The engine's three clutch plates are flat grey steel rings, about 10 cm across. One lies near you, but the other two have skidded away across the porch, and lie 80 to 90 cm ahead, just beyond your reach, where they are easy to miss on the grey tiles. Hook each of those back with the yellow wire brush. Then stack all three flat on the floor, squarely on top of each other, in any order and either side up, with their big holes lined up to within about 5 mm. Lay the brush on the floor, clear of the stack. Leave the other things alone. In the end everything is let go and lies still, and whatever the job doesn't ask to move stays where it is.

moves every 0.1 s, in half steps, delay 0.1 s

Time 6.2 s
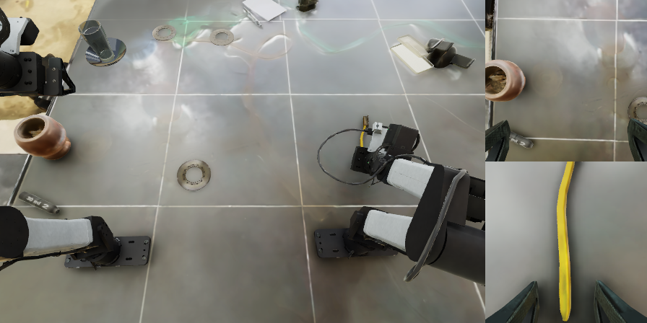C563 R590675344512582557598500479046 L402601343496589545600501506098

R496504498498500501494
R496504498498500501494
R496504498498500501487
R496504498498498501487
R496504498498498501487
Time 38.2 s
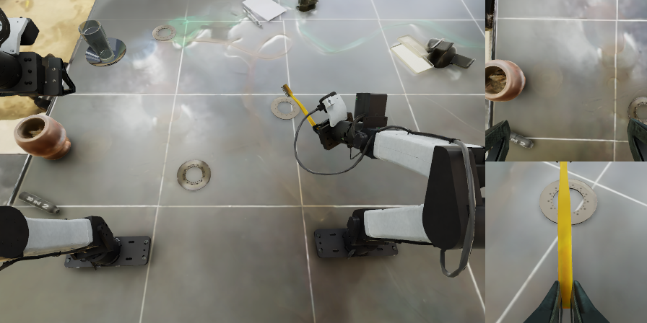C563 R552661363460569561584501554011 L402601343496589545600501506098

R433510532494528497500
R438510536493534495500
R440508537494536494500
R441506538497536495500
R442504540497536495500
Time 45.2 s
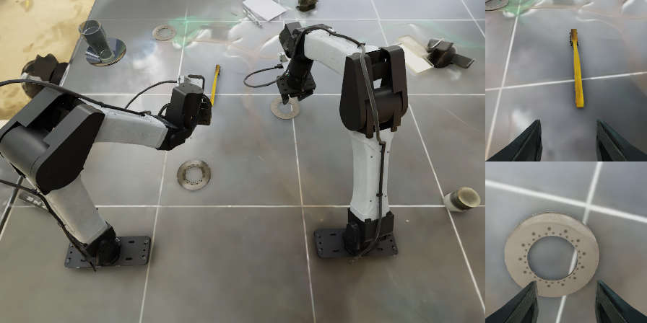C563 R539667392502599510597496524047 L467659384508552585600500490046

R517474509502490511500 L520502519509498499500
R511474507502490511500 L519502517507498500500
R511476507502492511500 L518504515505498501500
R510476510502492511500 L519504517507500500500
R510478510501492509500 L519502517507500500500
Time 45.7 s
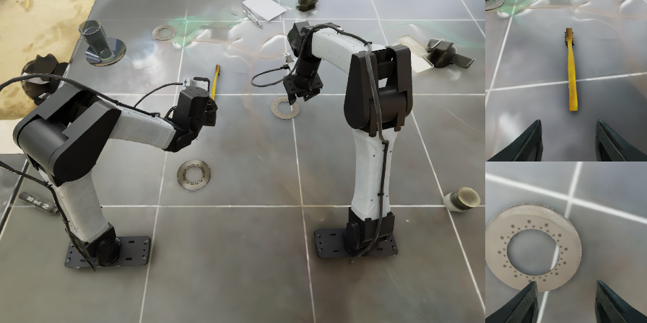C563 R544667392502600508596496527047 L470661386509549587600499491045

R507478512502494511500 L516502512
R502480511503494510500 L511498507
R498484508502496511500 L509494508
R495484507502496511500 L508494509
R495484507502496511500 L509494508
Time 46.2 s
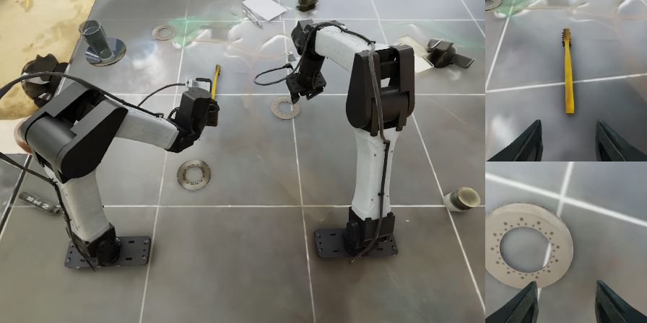C563 R546666392502600508596496529047 L471662386509549587600499490045

R495484507503498510500 L508494507
R497488506502498508500 L506496506
R497490502501498506500 L502498503
R498490504
R498492504
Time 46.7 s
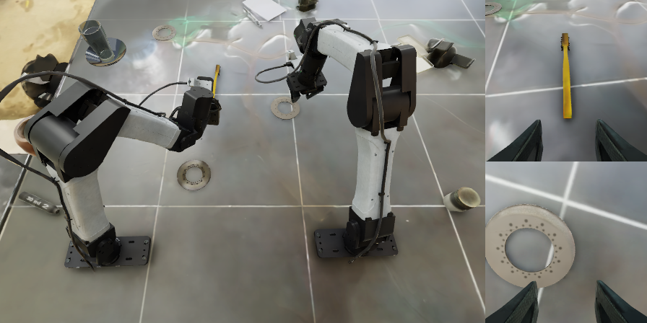C563 R545666393498600508595500530047 L472662387508547588600500491045

R499492503
R501494502
R501494502
R500494500
R501494502
R500494500
R501494502
R500494500
R500494500
R500494500
R500496500
R500496500
R498516508496500498500 L504512514
R496536516491500496500 L506526531
R493554520487500494500 L505538541
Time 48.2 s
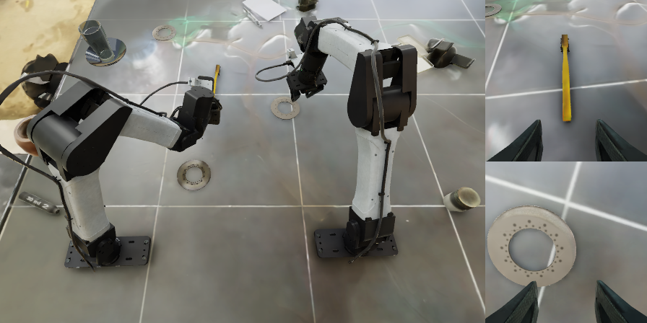C563 R545664394497600508595500531047 L473662389508546588600500491045

R495586512480500493500 L502544543
R499594498480500493500 L498540540
R500582496485500495500 L493536541499498498500
R500568496491500496500 L491532533
R500566496492502498500 L493530527
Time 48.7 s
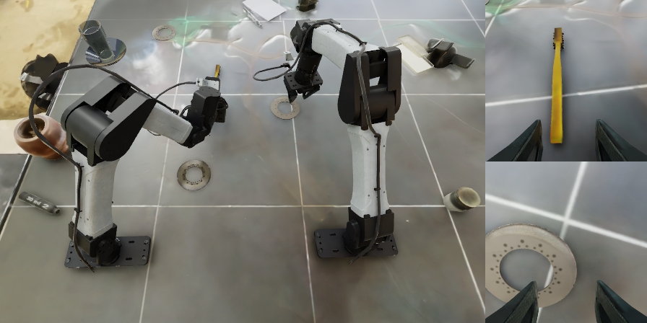C563 R544670397498600503595501531047 L475671396508546588600500490045

R500564493491502496500 L490528519
R503564485488500495500 L489526513
R504560484488500495500 L489524509
R504558484488502495500 L488524507
R503558482486500496500 L489516504
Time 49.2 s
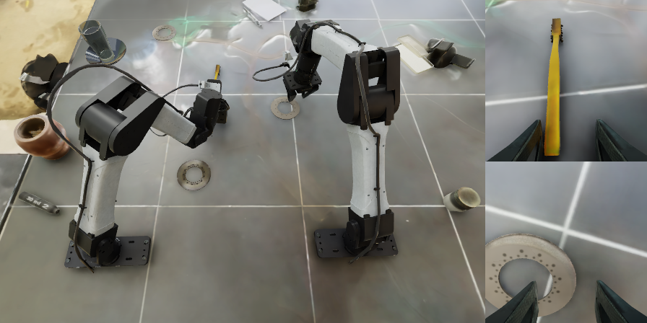C563 R544671399498600505595501531047 L476675399508546588600500491045

R503558482486500496500 L486512504
R503550482488502495494 L485512502497500502494
R502530487494502497494 L485512502497500502494
R501514495497502499487 L485512502497500502487
R500512493497500499487 L485512502496500500487
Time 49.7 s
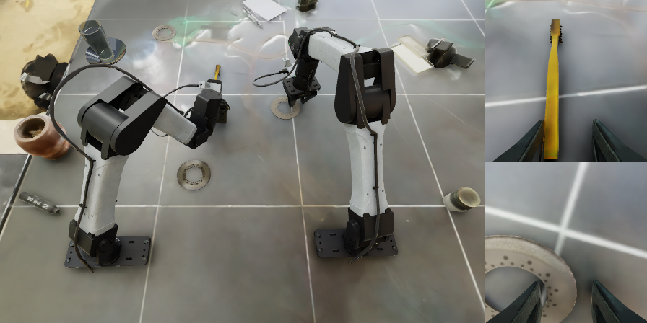C563 R544677397500600501595500530037 L476676399508545589600500491035

R499512491496500500487 L488512500496500500487
R499512491495500499487 L494512497496500500487
R499512491495500499487 L498512497497500502487
R499512491495500499487 L500512496497500502489
R499512491496500500487 L501510495497500502491
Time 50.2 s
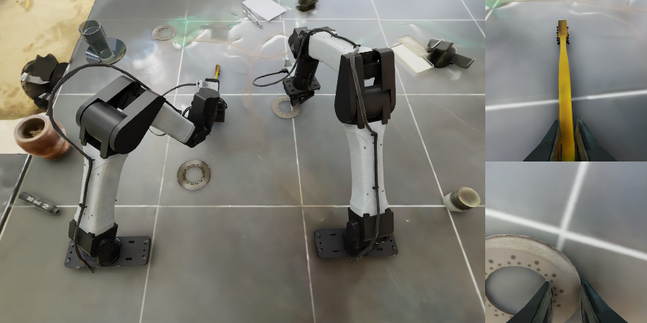C563 R544677397500600502595500530025 L474676400507545589600500492013

R499512491496500500494 L501510495498500501493
R499512491496500500494 L501510495498500501493
R499512491495500499494 L501510495498500501495
R500512493495500499504 L500510496498500501504
R500498493 L496486498500500500500
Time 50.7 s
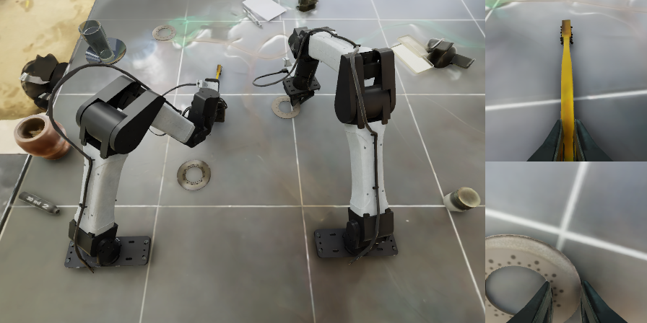C563 R544677397500600502595500530025 L474676400507545589600500492011

R500484496 L494462501504500500500
R497464495 L490440506509500499500
R494444501 L486418508511500498500
R484420505508496502500 L475402521512500497500
R474396511514494504500 L466388533516498495500
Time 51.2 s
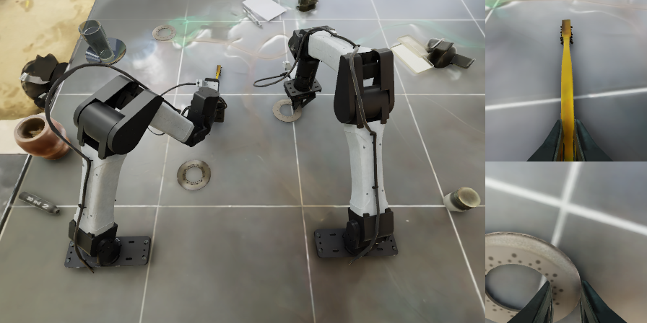C563 R546676392502600492595501530024 L473675400508548588600501491011

R453390502519488505500 L456382548518498494500
R435386496523482508500 L454380557518498494500
R439388491523484508500 L466384557519500493500
R438392476522482506500 L469382559521500492500
R439402466520480507500 L469382559519500493500
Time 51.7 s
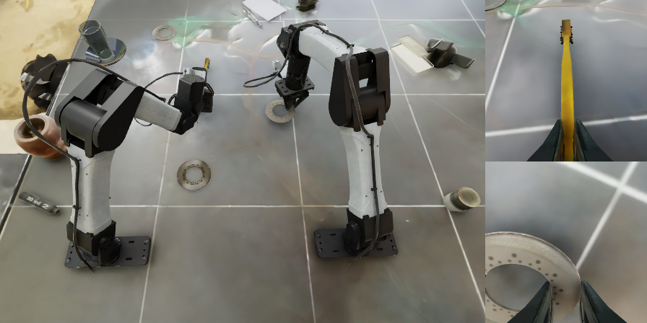C563 R537670388503600492593501538024 L463671406504549587600503493011

R432410458517478506500 L464382565518500492500
R449418476518484508500 L474384554521500492500
R448424477519484510500 L473388553521500492500
R445428472519484510500 L469396555519500493500
R431428464519480510500 L458394563519500493500
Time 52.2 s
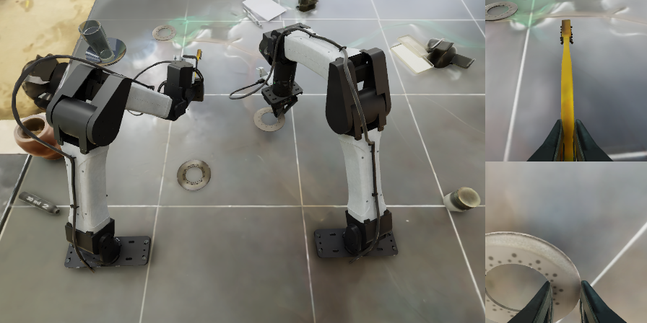C563 R527666377504599491587501549024 L456667413504551586600502494011

R443428477519484510500 L468402553520500495500
R443432477520484511500 L468420549517500497500
R442440476519484512500 L468436549512502497500
R433442465519482512500 L460442558512500497500
R442440476519486512500 L464452546511500498500
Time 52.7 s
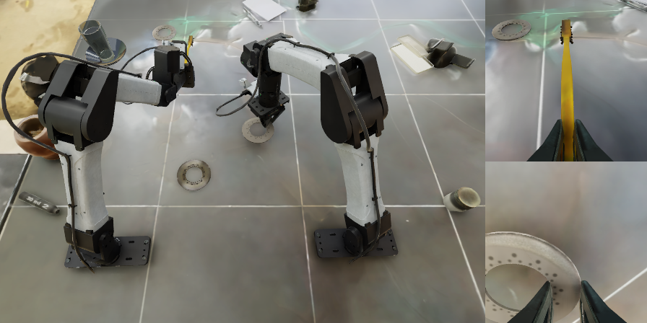C563 R517666368505600492580501559024 L449660422504548588600500495011

R441440474517486513500 L463466544509500499500
R437440474517486513500 L463468549509500499500
R428444463517482513500 L455466558509500499500
R439442475517486513500 L463462544509500499500
R441442474515486514500 L463460544510500501500
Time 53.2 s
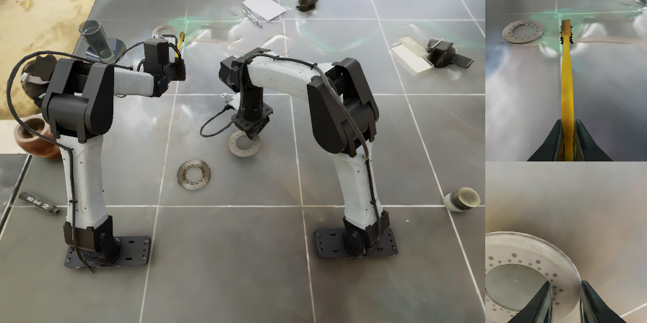C563 R506668358507599492572501569024 L440662430503550587600499497011

R436442472516486516500 L463460549510500501500
R426446464516482516500 L455464558510500501500
R438444473515486514500 L461464545512500500500
R438446473513486515500 L460464546512500500500
R435450471512486516500 L460464551509500499500
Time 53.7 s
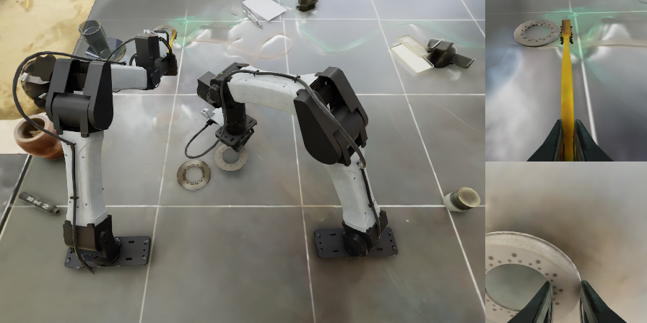C563 R496669348507600494564500577024 L432665437502551586600499498011

R427454466512484516500 L456462556509500499500
R433454472512484516500 L461458545512500500500
R438456480512488516500 L466458541512500500500
R444458491511490515500 L473458537510500501500
R442460492511492515500 L475458537510500501500
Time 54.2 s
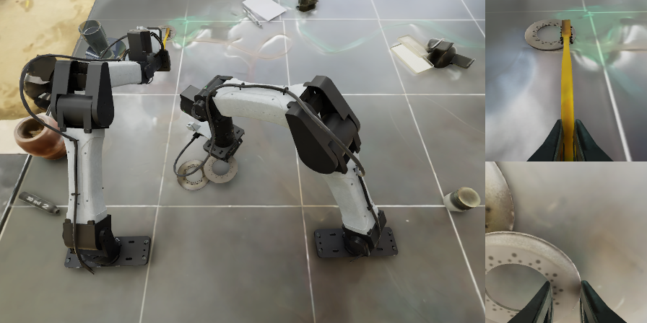C563 R488669339507600495555500583024 L425668444502553585600499499011

R443460494509492516500 L475458533513500502500
R450460497508492514500 L476456530513500502500
R454460501509494516500 L478456526511500503500
R457458502509494516500 L483454526510500501500
R458458499508494514500 L483452526513500502500
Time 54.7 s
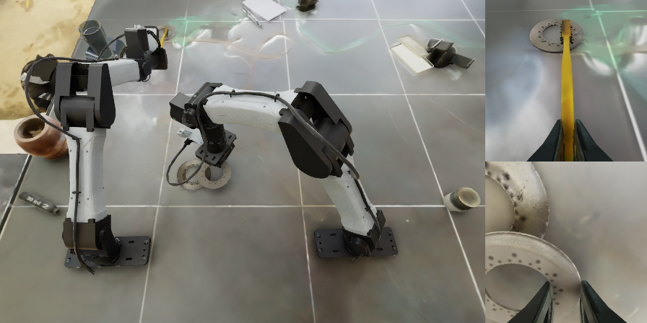C563 R484670336506600496552500586024 L422669447501553585600499499011

R456460500508494514500 L483452526513500502500
R456460500508494514500 L480454525510500501500
R461458504508496514500 L482454522510500501500
R466456508508498514500 L485452518513500502500
R468456512508500514500 L490450515513500502500
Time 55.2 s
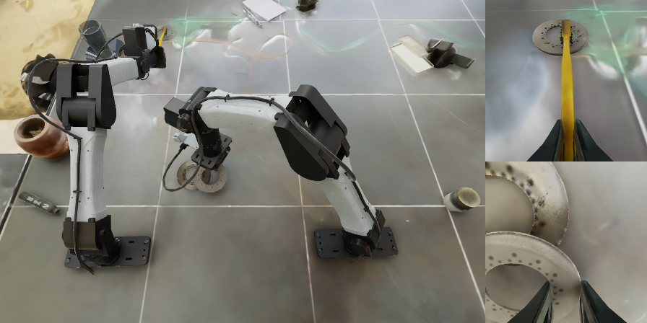C563 R481670334506600496549500587024 L420669449502554584600499499011

R470456513508500514500 L493452516513500502500
R472456512508500514500 L493452516513500502500
R471456510508498514500 L493452516513500502500
R476462507507498512500 L492452514513498502500
R484468505505500509500 L493458511510498501500
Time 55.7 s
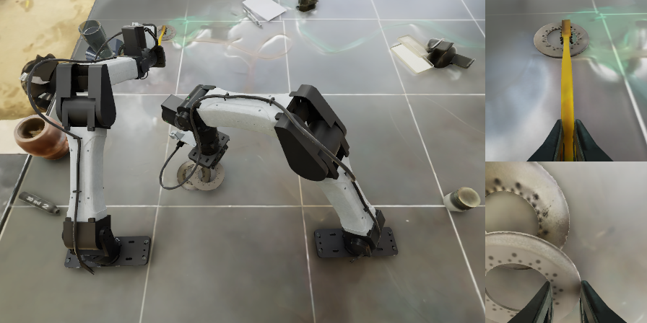C563 R479668335503600498549500587024 L420668449502552585600499499011

R490474503504500507500 L495468507507498500500
R493476504504500507500 L497472506
R498480501 L498476504
R498482501 L497478502
R502490499 L498480501
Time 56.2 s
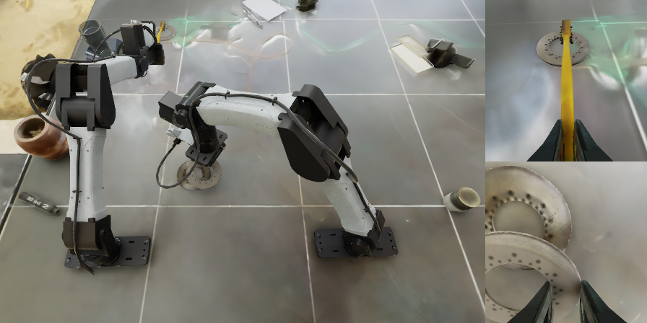C563 R477666335500600500549500587024 L419666450501550586600499499011

L498480501
R503506498 L498482501
R503506498 L500482500
R505506497 L500484500
R503506498 L500488500
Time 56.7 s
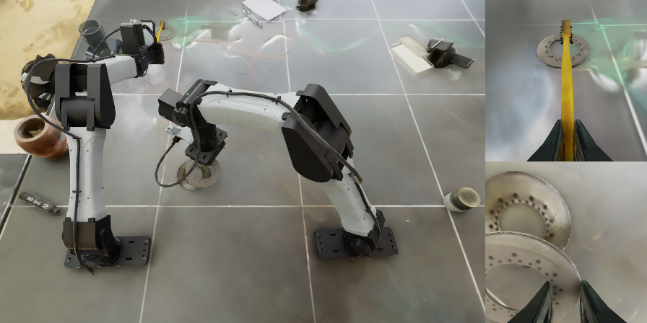C563 R477664336499600500549500587024 L419665450501550587600499499011

R505506497
R503506498 L499506498
R503506498 L501508497
R502504499 L501508497
R502504499 L501508497
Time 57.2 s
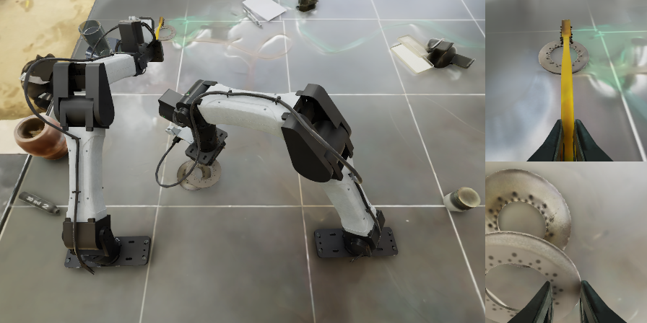C563 R477664335500600500549500587024 L419663451501548588600499499011

R502504499 L501508497
L501508497
L499508498
L499508498
L501508497
L498526508
L495544519496500500500
L493558525
L492582523493500500500
L496610509488500500500
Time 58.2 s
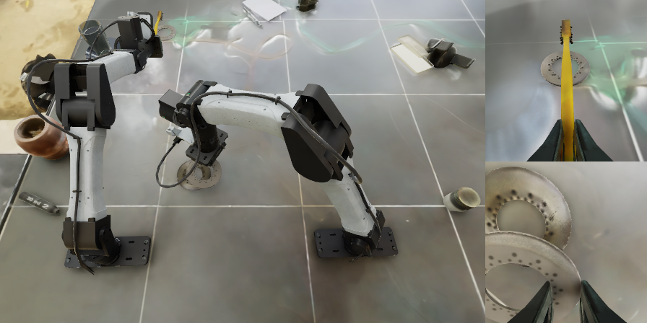C563 R477665335500600500549500587024 L419660454501545589600499499011

L498614501487500501500
L500602500489500502500
L500584504
L500566504
L501556502
